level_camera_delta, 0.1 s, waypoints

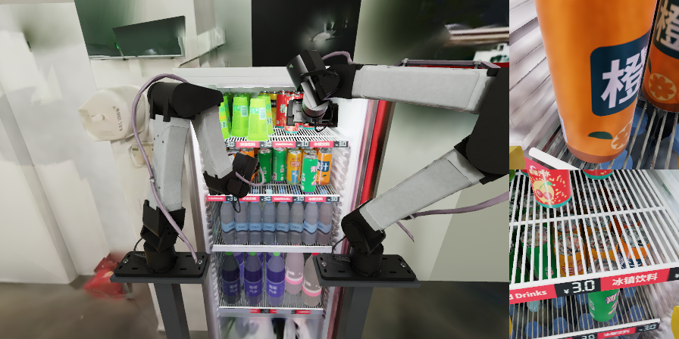R 160 125 678, 16 41 90, 99 0 -17, 79. L -114 363 766, -37 30 88, 92 -1 39, 74. Camera 428, 0 38 92, 100 1 0

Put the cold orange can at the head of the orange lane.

R500500500500500500501 L501508499497502502501
